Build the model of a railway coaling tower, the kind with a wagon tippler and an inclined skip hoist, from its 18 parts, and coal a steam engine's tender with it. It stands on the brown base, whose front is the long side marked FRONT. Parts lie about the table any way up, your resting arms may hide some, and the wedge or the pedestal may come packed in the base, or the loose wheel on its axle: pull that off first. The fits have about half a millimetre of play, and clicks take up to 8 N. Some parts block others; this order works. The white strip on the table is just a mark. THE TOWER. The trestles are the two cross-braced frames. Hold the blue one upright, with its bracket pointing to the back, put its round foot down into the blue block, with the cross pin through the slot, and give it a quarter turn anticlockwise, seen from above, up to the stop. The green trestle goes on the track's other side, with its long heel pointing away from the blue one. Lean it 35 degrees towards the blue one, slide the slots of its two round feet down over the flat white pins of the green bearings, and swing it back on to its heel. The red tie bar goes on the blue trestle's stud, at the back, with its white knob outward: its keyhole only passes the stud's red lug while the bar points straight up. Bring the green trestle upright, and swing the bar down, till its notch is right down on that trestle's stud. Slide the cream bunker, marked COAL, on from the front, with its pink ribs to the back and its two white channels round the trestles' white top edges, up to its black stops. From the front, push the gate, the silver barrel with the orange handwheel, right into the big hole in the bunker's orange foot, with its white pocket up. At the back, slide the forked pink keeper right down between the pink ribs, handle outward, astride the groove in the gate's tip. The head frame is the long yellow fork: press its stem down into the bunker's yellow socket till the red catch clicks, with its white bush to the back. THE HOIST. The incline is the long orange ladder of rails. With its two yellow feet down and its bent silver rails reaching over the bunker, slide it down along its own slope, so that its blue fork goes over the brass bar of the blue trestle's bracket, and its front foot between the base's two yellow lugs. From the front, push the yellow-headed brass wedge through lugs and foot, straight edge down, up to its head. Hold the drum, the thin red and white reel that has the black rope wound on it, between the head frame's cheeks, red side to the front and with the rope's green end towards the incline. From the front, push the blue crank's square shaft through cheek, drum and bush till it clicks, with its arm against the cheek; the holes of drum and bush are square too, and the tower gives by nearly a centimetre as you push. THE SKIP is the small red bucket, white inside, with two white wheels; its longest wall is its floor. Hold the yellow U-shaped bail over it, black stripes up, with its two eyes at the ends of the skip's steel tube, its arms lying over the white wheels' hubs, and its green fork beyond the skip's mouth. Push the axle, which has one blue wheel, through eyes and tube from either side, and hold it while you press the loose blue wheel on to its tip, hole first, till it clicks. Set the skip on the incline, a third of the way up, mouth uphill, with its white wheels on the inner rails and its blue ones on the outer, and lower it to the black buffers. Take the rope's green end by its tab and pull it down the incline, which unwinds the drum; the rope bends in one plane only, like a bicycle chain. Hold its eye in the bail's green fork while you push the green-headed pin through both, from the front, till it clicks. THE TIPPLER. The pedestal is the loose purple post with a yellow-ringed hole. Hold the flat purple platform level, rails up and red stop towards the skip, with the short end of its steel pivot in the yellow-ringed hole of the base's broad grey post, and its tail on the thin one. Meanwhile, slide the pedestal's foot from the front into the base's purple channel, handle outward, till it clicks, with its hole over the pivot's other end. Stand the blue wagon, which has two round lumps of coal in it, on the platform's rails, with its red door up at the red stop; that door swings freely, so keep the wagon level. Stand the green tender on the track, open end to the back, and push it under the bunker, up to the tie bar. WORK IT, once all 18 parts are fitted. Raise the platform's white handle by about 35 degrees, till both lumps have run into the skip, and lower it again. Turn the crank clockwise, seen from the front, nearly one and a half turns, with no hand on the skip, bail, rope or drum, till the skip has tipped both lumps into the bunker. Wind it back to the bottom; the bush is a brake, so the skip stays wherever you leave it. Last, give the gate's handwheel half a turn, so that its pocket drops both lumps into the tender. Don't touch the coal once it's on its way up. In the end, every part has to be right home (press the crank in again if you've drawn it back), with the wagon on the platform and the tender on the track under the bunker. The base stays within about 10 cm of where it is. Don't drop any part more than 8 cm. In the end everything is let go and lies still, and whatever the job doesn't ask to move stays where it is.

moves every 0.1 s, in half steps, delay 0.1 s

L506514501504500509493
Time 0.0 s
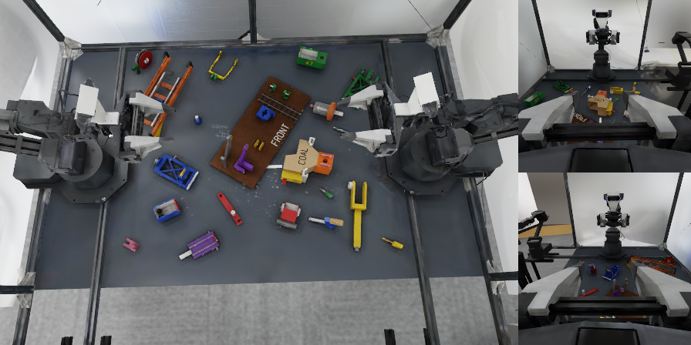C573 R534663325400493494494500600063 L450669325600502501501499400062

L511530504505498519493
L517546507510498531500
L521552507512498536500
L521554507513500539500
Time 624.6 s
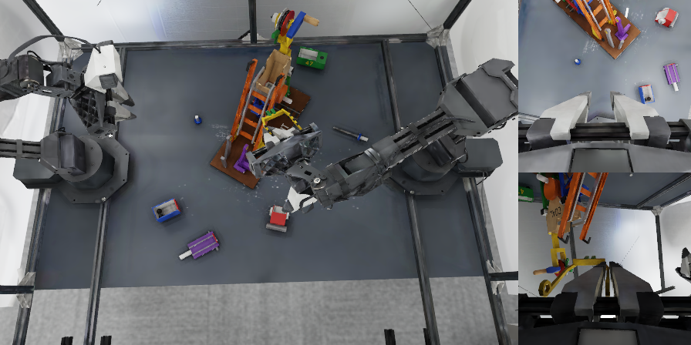C573 R497669325456549575411491454005 L426672335548587511522500402027

R500500496
hold
L518488496499508502500
L534474492497518505500
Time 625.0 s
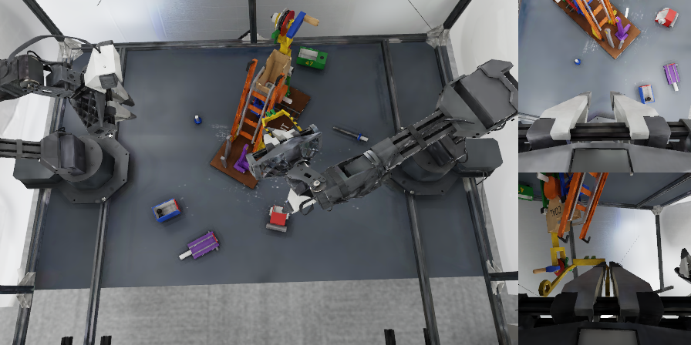C573 R498669324456549576412492454005 L426671335548587511521500402027

L559462489493530508500
L573454488492536509500
L577458493491536509500
L576462492490536506500
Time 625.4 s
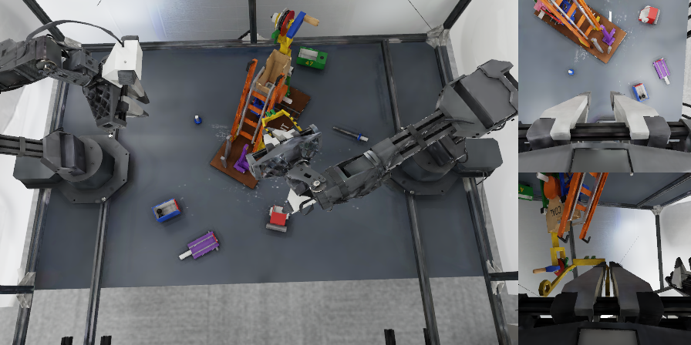C573 R497669324456549576412492454005 L439664333543590497499497400027

L556470495492526502500
L557472497491526500500
L564472499492532498500
L553476500492524498500
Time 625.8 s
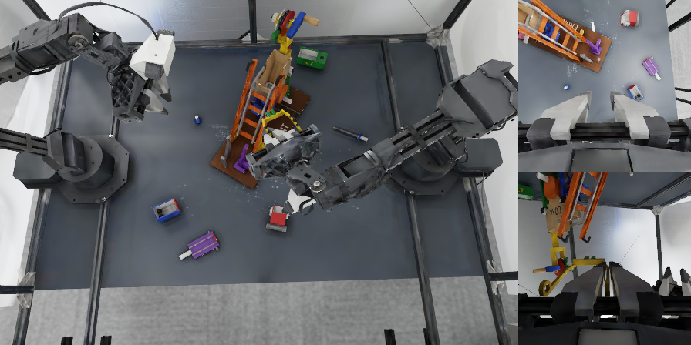C573 R497669324456549576412492454005 L449661332540591486483493402027

L554478502491526495500
L565476502491532495500
L550480505491524495500
L553484504491526492500
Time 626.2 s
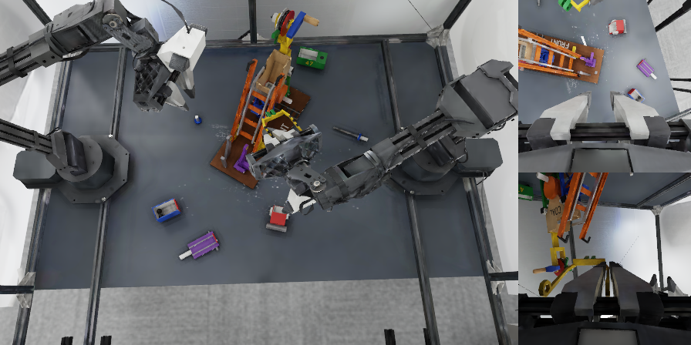C573 R497669324456549576412492454005 L462658333537589474465488407027

L562482507490532490500
L546484508493524492500
L548486508492526489500
L558486512490534485500
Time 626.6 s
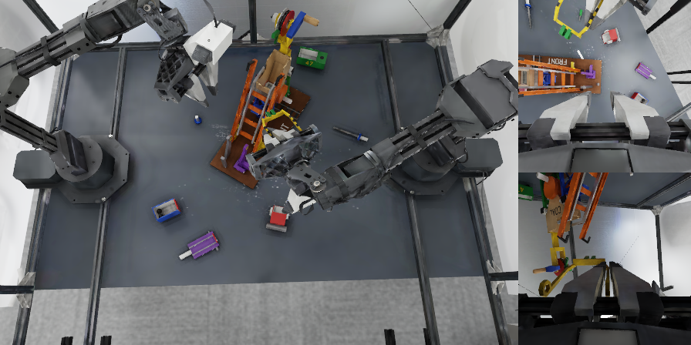C573 R497669324456549576412492454005 L471658334535587465451485414027

L541486509491524488500
L542490512491524488500
L551488515489532482500
L558496519488538480500
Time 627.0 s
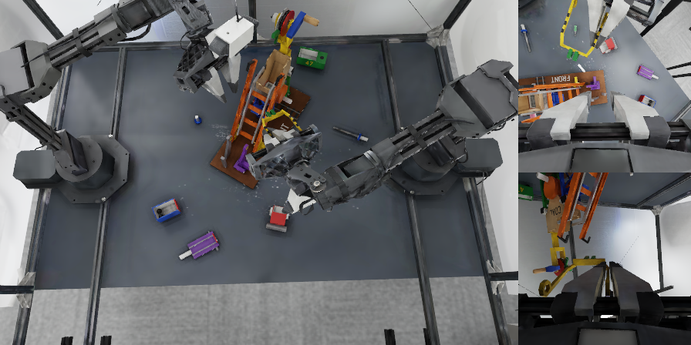C573 R497669324456549576412492454005 L482659337532583454433485427027

L556498522488536477500
L533492514491522483500
L525490512492520482500
L525488512493522480500
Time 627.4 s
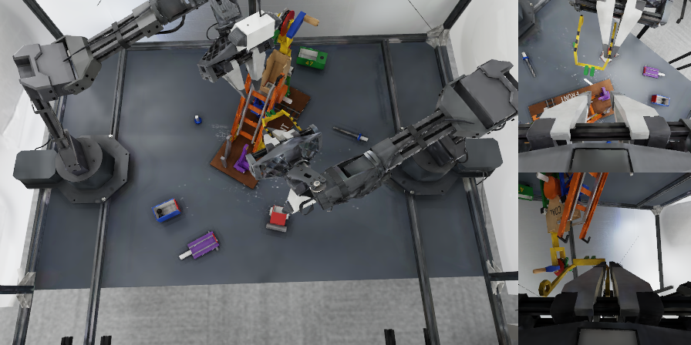C573 R497669324456549576412492454005 L491662340530577444421487440027

L523490513492520482500
L512484511494514485500
L507484499495510488500
L502486492497506489500
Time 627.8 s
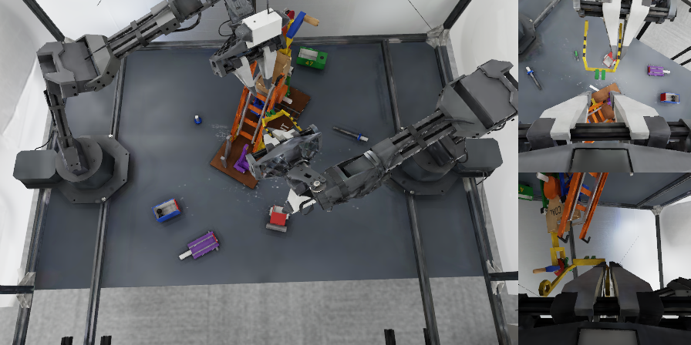C573 R497669324456549576412492454005 L496665343529574439415490448027

L500486488499506490500
L501490487499506490500
L500492484497506494500
L499494481497504494500
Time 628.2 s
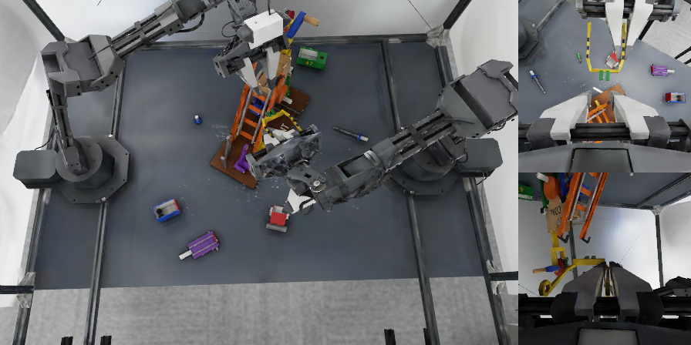C573 R497669324456549576412492454005 L498666343530573438414492449027

L497494480497506494500
L495488481497506494500
L493484484497504496500
L491484488
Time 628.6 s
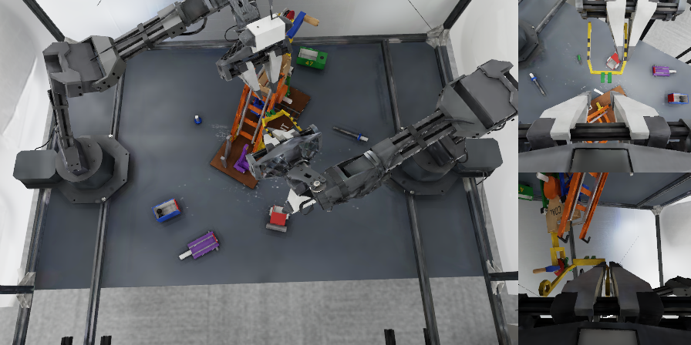C573 R497669324456549576412492454005 L499667342530572438413493450027

L491482488
L491480488
L489480487
L491482488
L491480492
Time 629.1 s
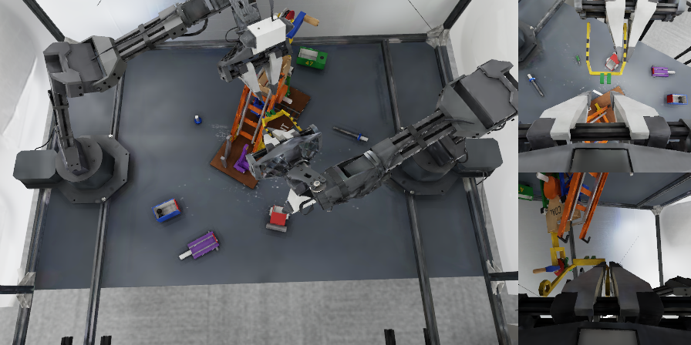C573 R497669324456549576412492454005 L499668341529572437413492451027

L493484496
L497490498
L498494499
hold
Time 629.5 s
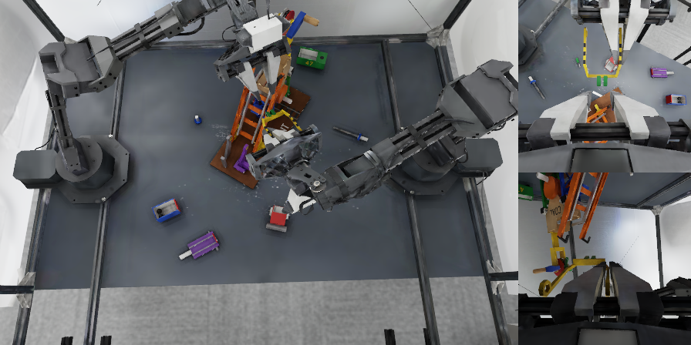C573 R497669324456549576412492454005 L498666340530571437413493451027

hold
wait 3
L502504497
L505508491
L505506491
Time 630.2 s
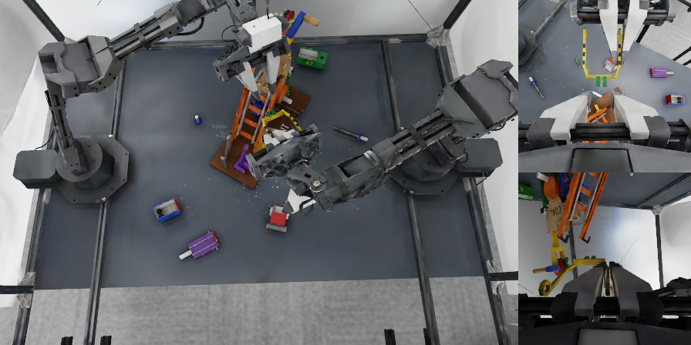C573 R497669324456549576412492454005 L498665340530571436413494451027

L503510490502502501500
L503512490
L505514491502502501500
L505512491
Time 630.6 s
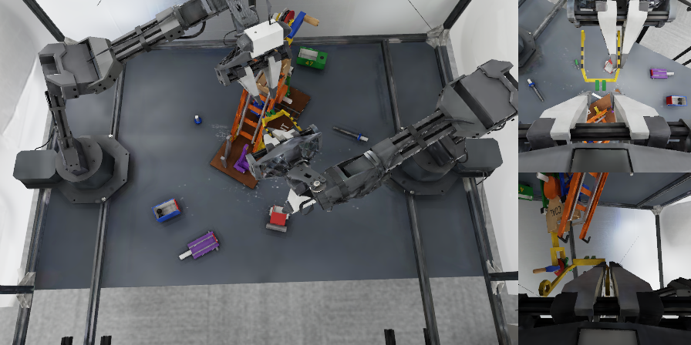C573 R497669324456549576412492454005 L498667338529571436412494453027

L505512496
L503508499
L502508501
L501508503
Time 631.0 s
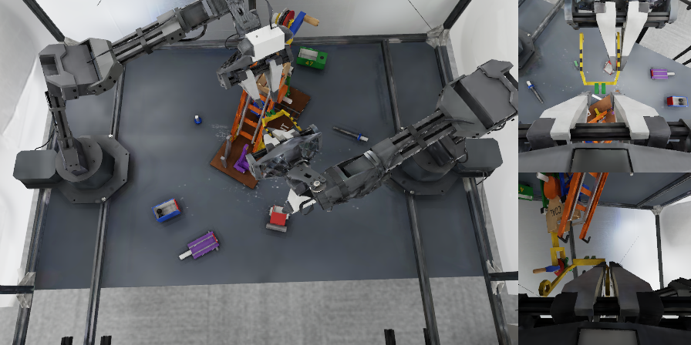C573 R497669324456549576412492454005 L499667337529571436412494453027

L501506503
L501504503
L502504501
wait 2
L502508497
L505514491
L506516485
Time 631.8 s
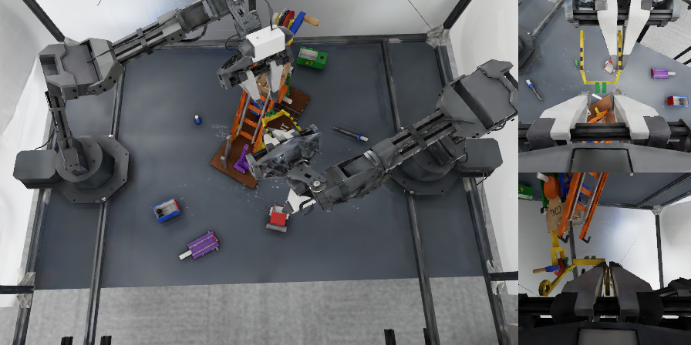C573 R497669324456549576412492454005 L499669337529572437412494453027

L506514485
L505510487
L504508489
L503510490
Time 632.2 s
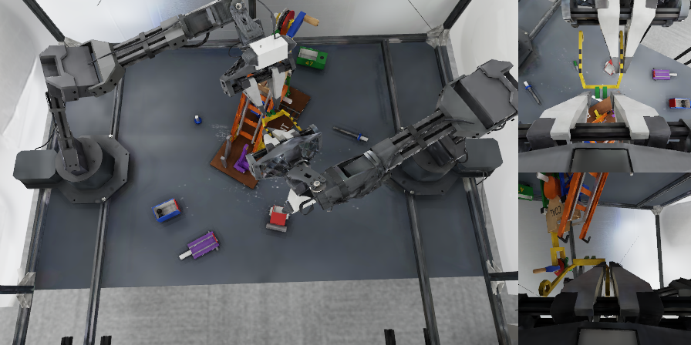C573 R497669324456549576412492454005 L500671334529572437412493453027

L502508492
L501502494
L501504494
L501502494
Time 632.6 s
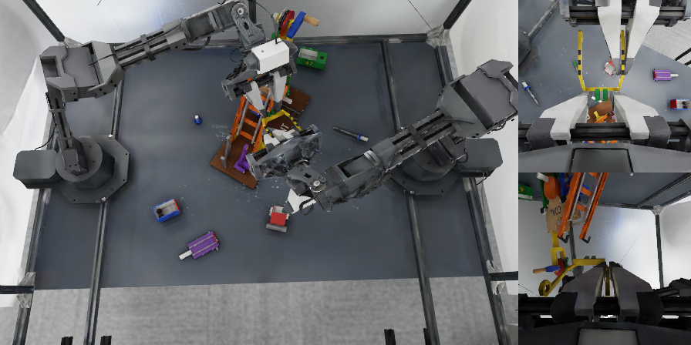C573 R497669324456549576412492454005 L501673334529572437412493453027

L500500496
L500498496
L498498499
L499496497
hold
L499494497
L498496499
L498496499
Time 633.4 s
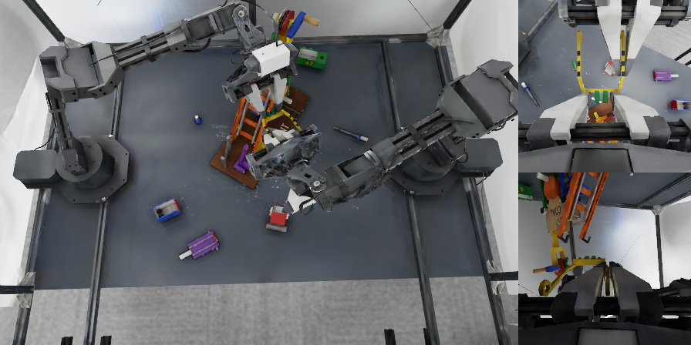C573 R497669324456549576412492454005 L501673333529572437412494453027

hold
L500498500500502500473
L500500500500502500473
L500500500500502500483
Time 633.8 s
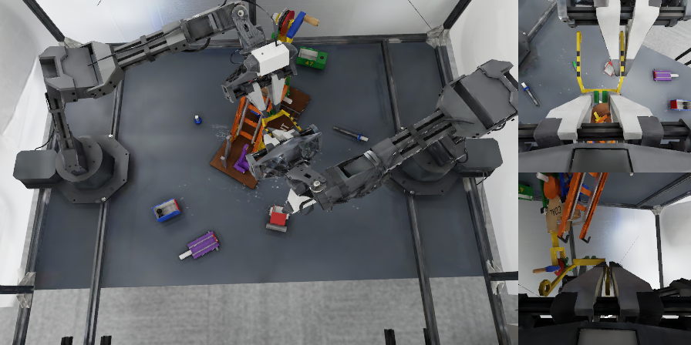C573 R497669324456549576412492454005 L501673333529572437412494453018

L502498501500500500483
L502500501500500500483
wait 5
R500502500500500500514
R500502500500500500510
R500502500498500499506
hold
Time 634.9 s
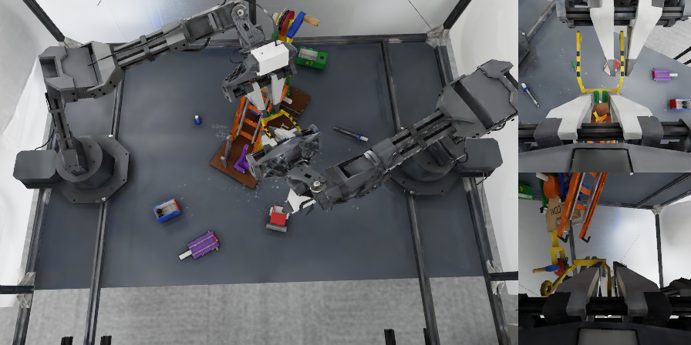C573 R497669324456549576412492454015 L500672333528572437412494453018

hold
hold
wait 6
R507490488
R514482476
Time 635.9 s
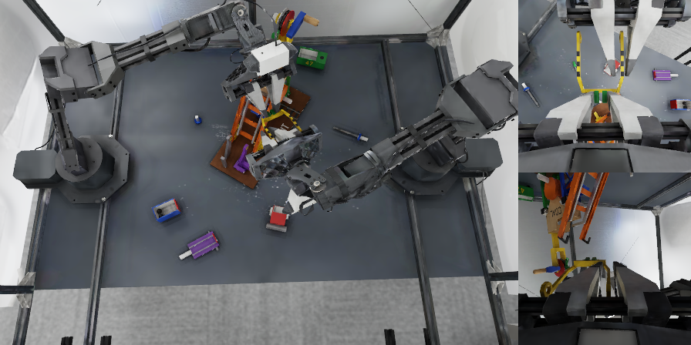C573 R498669324457549576411492454015 L501672333529572437412494453018

R523468467
R528456463
R532442488490502506500
R537428516482504513500
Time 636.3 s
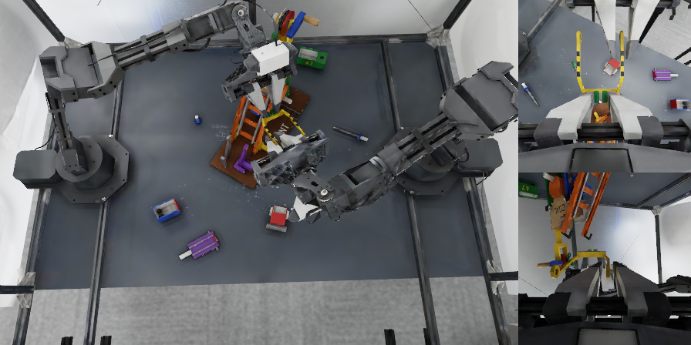C573 R501664319457550575411493454015 L501673333528572437412494453018

R531434527482506513500
R536452518477508517500
R540470506469510522500
R547480494463512525500 L486490501503494504490
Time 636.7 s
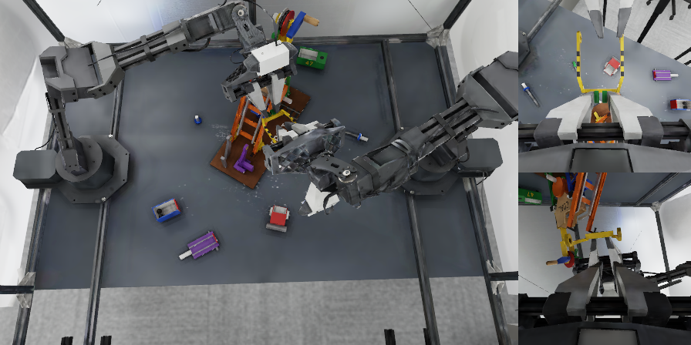C573 R507655322455556570411478460015 L501673333528572437412494453018

R549490486462510522500 L472484501504486509490
R548498476462510522500 L450472504508474514490
R549502474463510521500 L434462504512468516490
R547506474461512520500 L424462505514464517490
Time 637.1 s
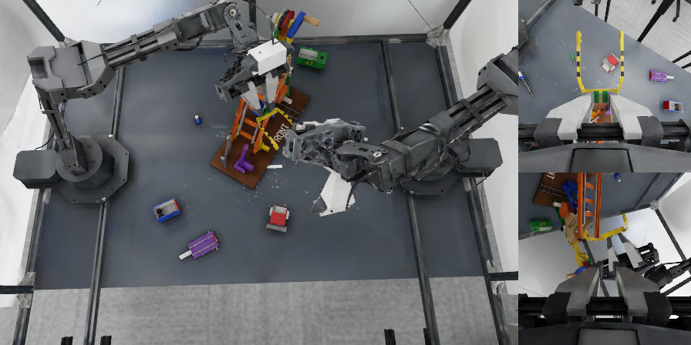C573 R515653319451564560413457475015 L495670334530576443420488442018

R548510472461512517500 L422466504514464517490
R550510473461512517500 L419472505513462514490
R550512473462512515500 L419478505513462514490
R550514473461514513500 L416484506512462511490
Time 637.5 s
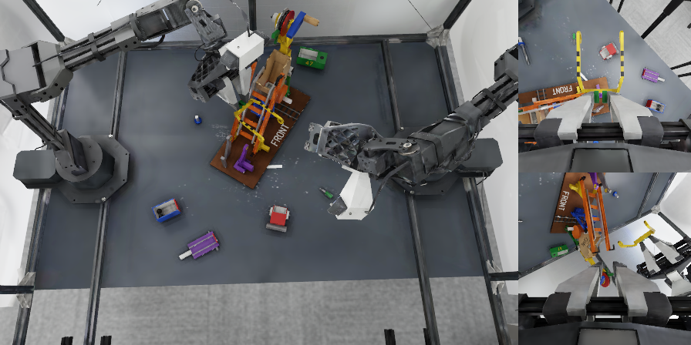C573 R523654315448571548418443495015 L481664335535583456437486424018

R549514474461514513500 L416490506512462511490
R550516473460514510500 L414496509512460511490
R550518473458514509500 L414500509510460510490
R551518474459516507500 L415506512511460509490
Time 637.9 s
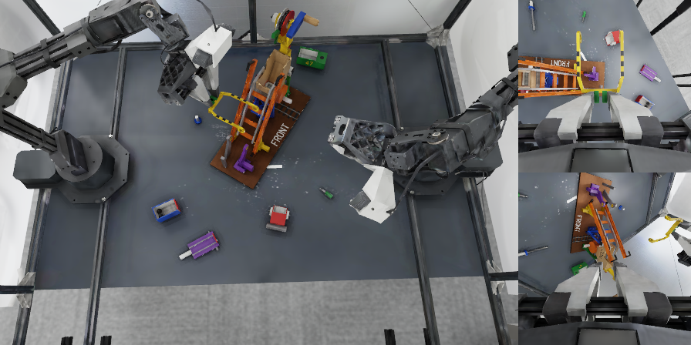C573 R532655311446577535423438518015 L467661335539587470459488410018

R550520475459516507500 L415510512510458506490
R550520475460518505500 L414516514510458506490
R551520474460518503500 L416520515510458506490
R550522475460518498500 L418526516510458503490
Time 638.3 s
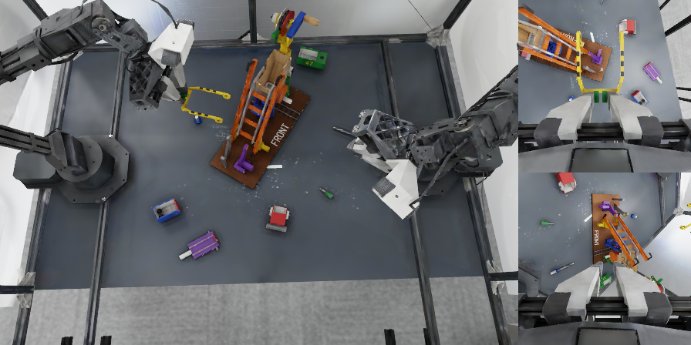C573 R541657307446581521430442542015 L452661337543589486484492402018

R550524475460516498500 L420530517510458503490
R533520482474510497500 L449526513507474504490
R533520482474510497500 L451530514505474503490
R539524479469516494500 L440536517506468501490
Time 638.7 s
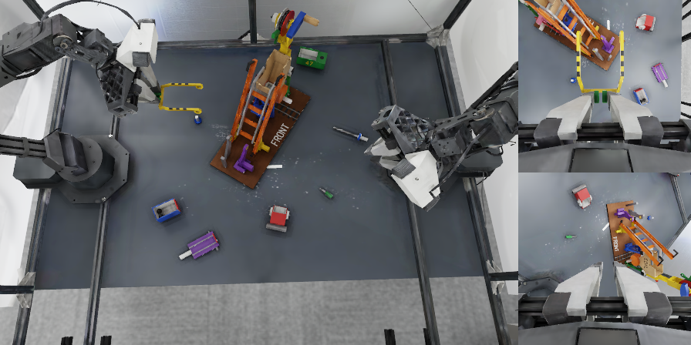C573 R548658305447584509435452559015 L440663338545589497504495400018

R549524477463518493500 L428540522508460498490
R552526476464518491500 L426544525508458498490
R550528480463518488500 L439544523507464499490
R549530482464518487500 L451540523507470499490
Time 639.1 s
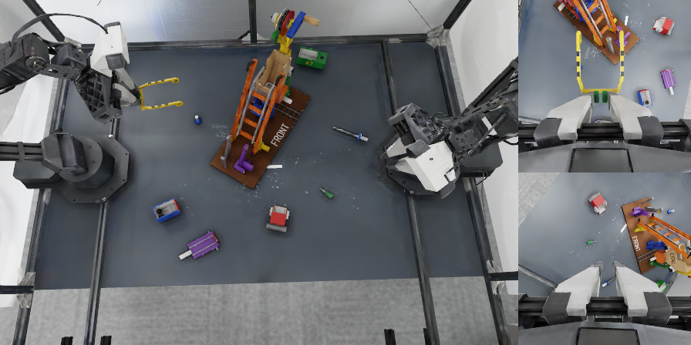C573 R557661302449586496442470576015 L427668340549587511527497404018

R546534484462520486500 L472532517505482503490
R545536486463518484500 L489524515504490505490
R527528488477512487500 L500520512503496506490
R506530501487508490500 L503518511501498507490
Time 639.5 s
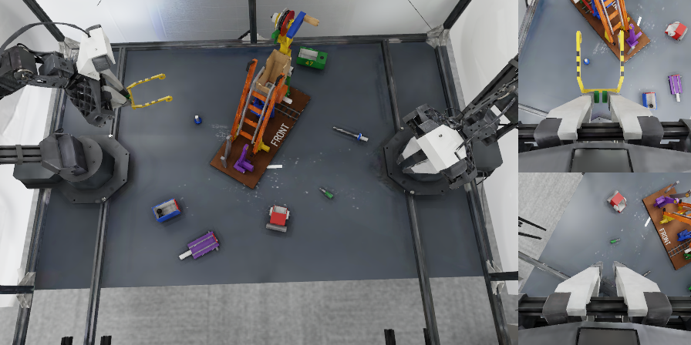C573 R565664301453586482449491586015 L423670341550585517534499406018

R494534510491508492500 L502516508501498507490
R489536515491508492500 L501516510501498507490
R490532510493506492500 L502514508502498505490
R492524502497504494500 L502508505
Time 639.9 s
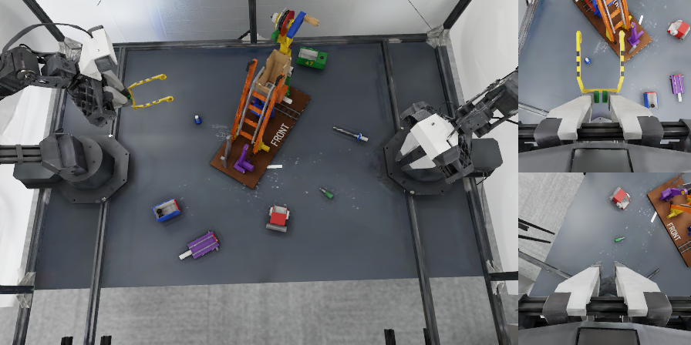C573 R564667304454586479453497588015 L424671342548586517534500406018

R493522501498502495500 L501504503
R490522501498502495500
R488522505
R487524507497504496500
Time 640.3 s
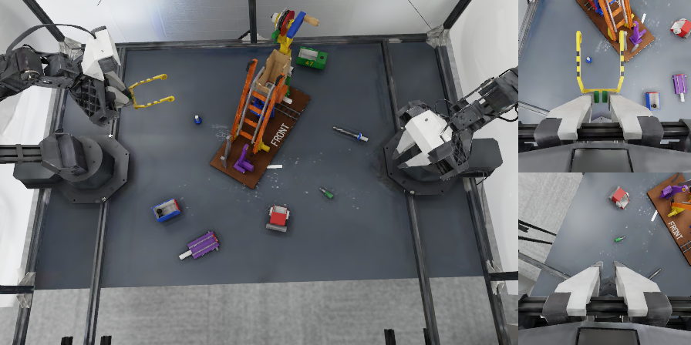C573 R563668305454586478454498589015 L424672342547586517534500406018

R488522505
R490518501
R495516497
R496514495
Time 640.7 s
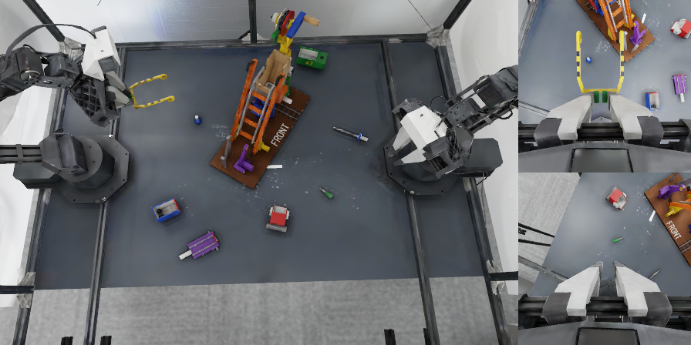C573 R563669307453586478455498589015 L424672342547586518535500406018

R497514494
R494514494
R494514494
R496512495
R497508496
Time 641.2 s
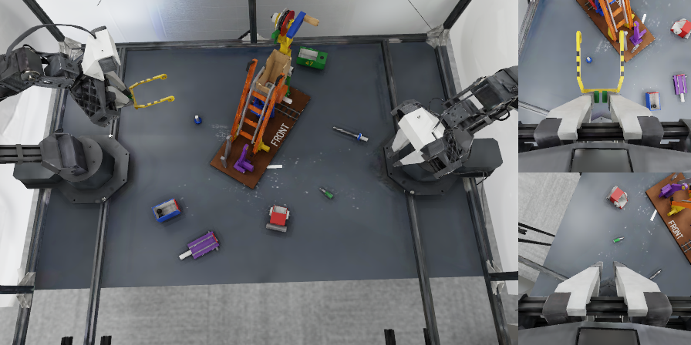C573 R562671306455586478455499589015 L424672342547586518535500406018

R499504497
hold
hold
hold
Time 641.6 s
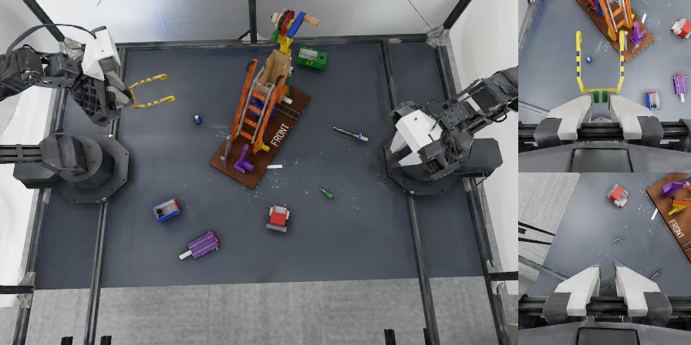C573 R562671306455587478455499589015 L424672342547586518535500406018

R489518512502508497518
R480536523505514491518
R471550539506524485510
R469558547507526483500
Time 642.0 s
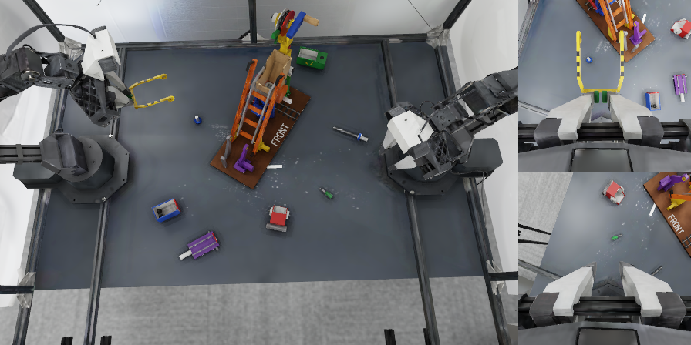C573 R559676309458589483461500592032 L424672342547586518535500406018

R474552543506524485500
R480554544506524485500
R484556549505524482500
R487552548504524484500
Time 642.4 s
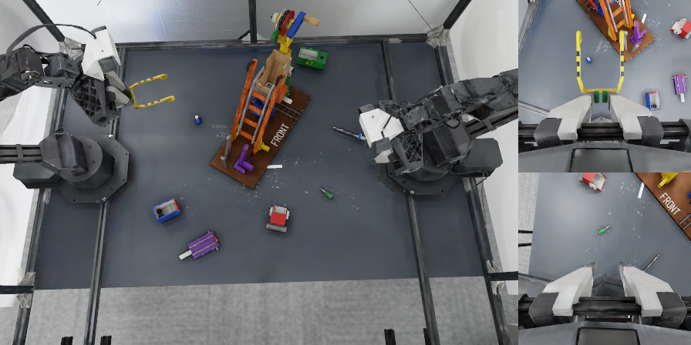C573 R555687317466594492476499597032 L424672342547586518535500406018

R491552552504524484500
R496554553504524484500
R499550550503522486500
R504552550502522485500
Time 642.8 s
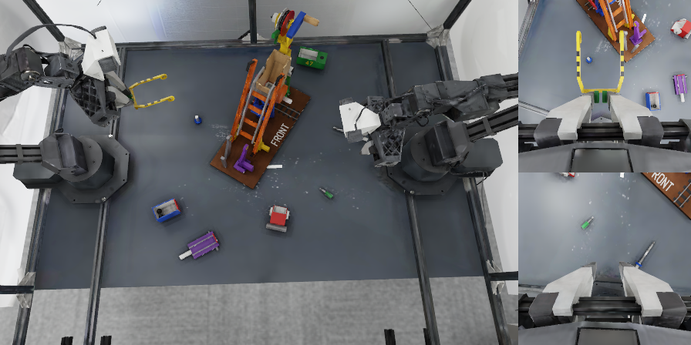C573 R554697326476597499491499600032 L424672342547586518535500406018

R511554554501524482500
R512548548500524484500
R519550547500524484500
R524554548498524483500
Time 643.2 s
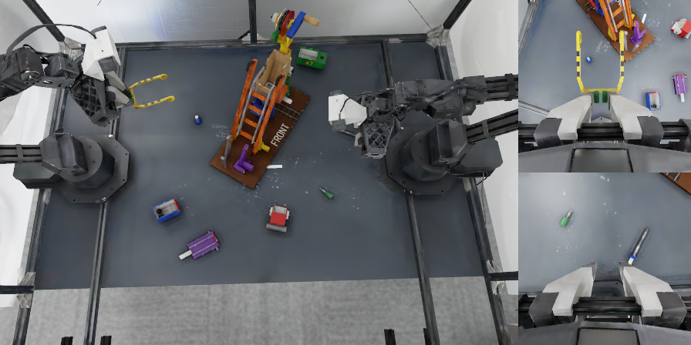C573 R556706334486599502505499600032 L424672342547586518535500406018

R524548543500522484500
R528546543497524485500
R536550543496526482500
R536544538497524485500
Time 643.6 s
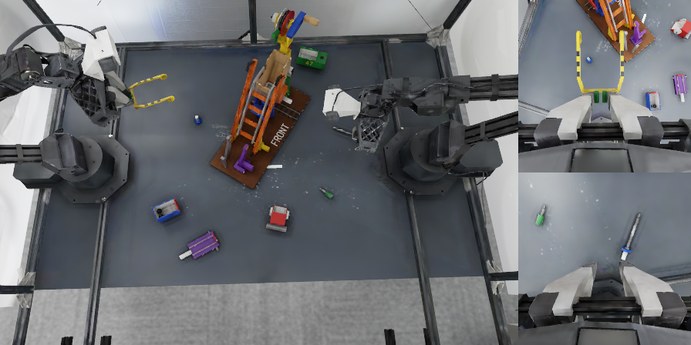C573 R561716342497600501520499598032 L424672342547586518535500406018

R537542532496522486500
R538540526494520485500
R537536523495518488500
R531528518496514491500
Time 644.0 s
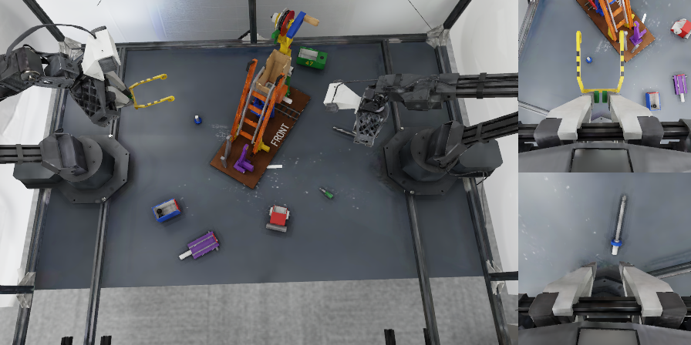C573 R567723347506600498533500595032 L424672342547586518535500406018

R522526510497510494500
R513524505497506496500
R509522500
R507518499
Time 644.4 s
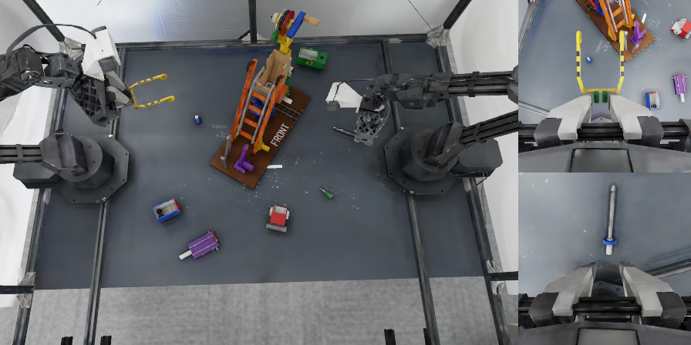C573 R570728348509600496537500593032 L424672342547586518535500406018

R508514502
R509514500
R509514500
R507512499501502498500
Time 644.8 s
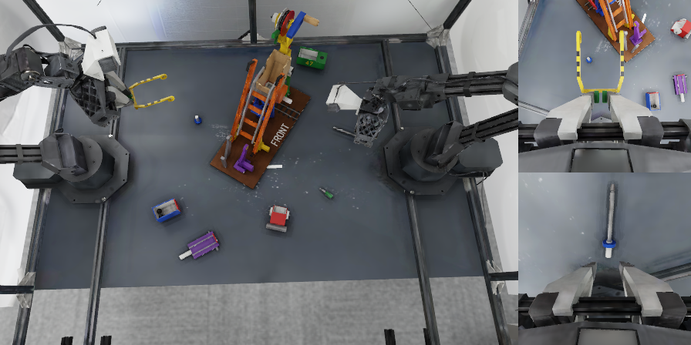C573 R570731348509600496537500593032 L424672342547586518535500406018

R506508501
R504502500
R504500500
R504498500
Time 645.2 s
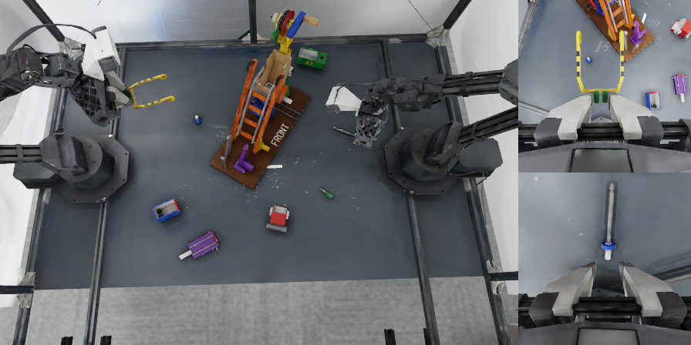C573 R571732349510599496537500593032 L424672342547586518535500406018

R504498500
R504498500
hold
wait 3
R501510498500504500500
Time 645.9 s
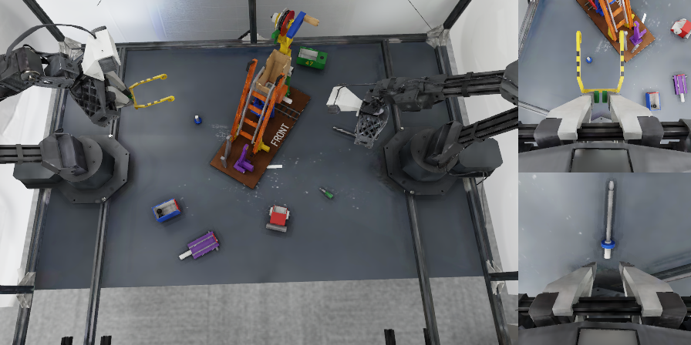C573 R571732349510599496537500593032 L424672342547586518535500406018

R501522498500506500500
R501530498499506502500
R503532499
R503530499498504499500
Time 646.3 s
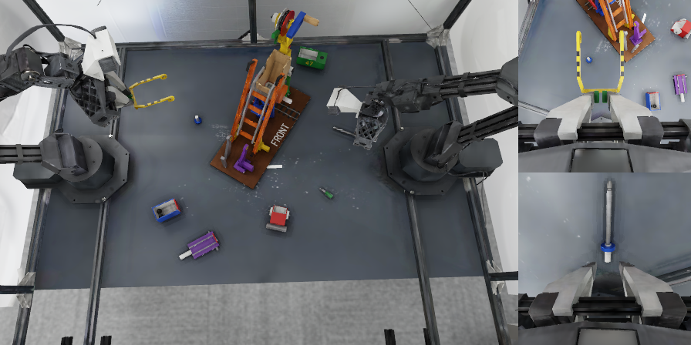C573 R571736349509600496540500592032 L424672342547586518535500406018

R501524498
R501520498
R502520497
R502520497
